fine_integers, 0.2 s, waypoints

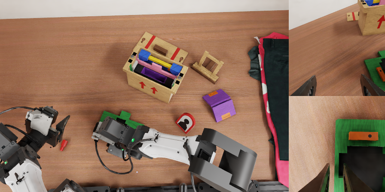R 188 138 30, 18 44 -88, 93 -37 0, 18. L 256 296 152, 80 -39 -45, -48 -87 -10, 60. Camera 24 31 896, 36 -1 -93, -4 -100 0
18753,13822,2960,-23197,-15818,-5898,1849,25582,29629,15208,24359,-7040,15381,6000

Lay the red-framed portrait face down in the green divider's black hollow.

19679,13302,7034,-23156,-15922,-5642,1874,25598,29676,15116,24429,-6975,15320,6064
